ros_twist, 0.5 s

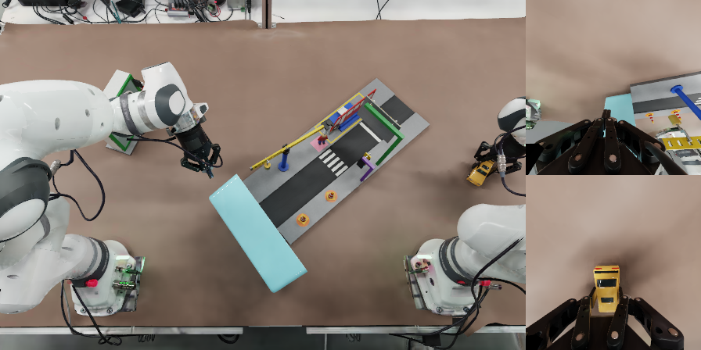R 305 -734 25, -21 17 -96, -61 -79 0, 43. L 255 191 135, -50 -26 -82, 43 -90 2, 0. Camera -80 21 1045, 34 1 -94, 0 -100 -1

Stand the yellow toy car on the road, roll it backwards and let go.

right_twist: {linear: {x: 0.019, y: 0.035, z: 0.099}, angular: {x: 0.00, y: 0.01, z: -0.01}}
right_gripper: {position: 0.003}
left_twist: {linear: {x: 0.000, y: 0.000, z: 0.000}, angular: {x: 0.00, y: 0.00, z: 0.00}}
left_gripper: {position: 0.000}
